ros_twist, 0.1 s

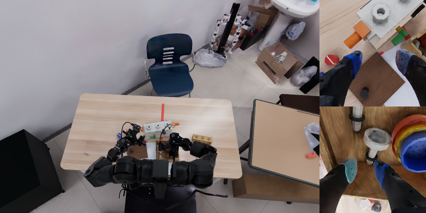R 200 -60 57, -17 0 -98, 98 7 -17, 23. L 289 149 162, 61 -35 -71, -49 -87 1, 45. Camera -176 15 1324, 50 2 -86, 4 -100 1

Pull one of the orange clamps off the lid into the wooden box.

right_twist: {linear: {x: -0.012, y: 0.007, z: 0.064}, angular: {x: 0.03, y: 0.02, z: 0.02}}
right_gripper: {position: 0.023}
left_twist: {linear: {x: 0.108, y: -0.083, z: -0.002}, angular: {x: 0.04, y: -0.04, z: -0.18}}
left_gripper: {position: 0.045}
